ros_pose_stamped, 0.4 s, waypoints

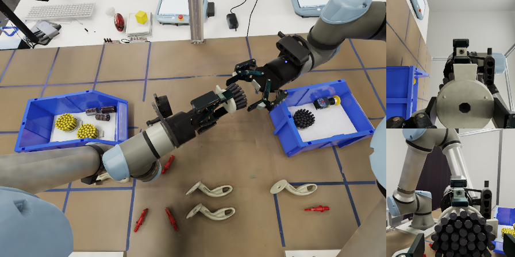R 498 -103 274, -50 87 0, 87 50 0, 90. L 483 -80 274, 49 -87 0, 0 0 100, 67. Camera 227 -10 687, 41 4 -91, -2 -100 -6
right_pose: {position: {x: 0.4984, y: -0.1032, z: 0.2737}, orientation: {x: -0.356, y: -0.611, z: -0.354, w: 0.611}}
right_gripper: {position: 0.0900}
left_pose: {position: {x: 0.4830, y: -0.0804, z: 0.2744}, orientation: {x: 0.683, y: 0.180, z: 0.178, w: 0.685}}
left_gripper: {position: 0.0666}

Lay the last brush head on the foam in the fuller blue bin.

right_pose: {position: {x: 0.4962, y: -0.0992, z: 0.2737}, orientation: {x: -0.356, y: -0.612, z: -0.354, w: 0.611}}
right_gripper: {position: 0.0488}
left_pose: {position: {x: 0.4835, y: -0.0801, z: 0.2743}, orientation: {x: 0.683, y: 0.180, z: 0.178, w: 0.685}}
left_gripper: {position: 0.0266}
